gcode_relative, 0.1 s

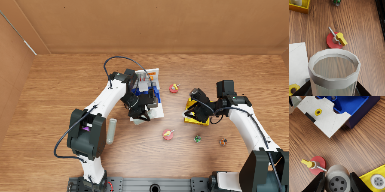R 300 -144 161, 20 65 -73, 77 -57 -30, 30. L 282 40 153, -30 -61 -73, -95 11 29, 39. Camera -18 47 923, 46 1 -89, 1 -100 -1

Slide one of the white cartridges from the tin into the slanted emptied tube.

T1 G91 G1 X-0.9 Y10.9 Z5.9 A2.3 B0.7 C-0.2 S25.8
T2 G91 G1 X0.0 Y0.0 Z0.0 A0.0 B0.0 C0.0 S28.7
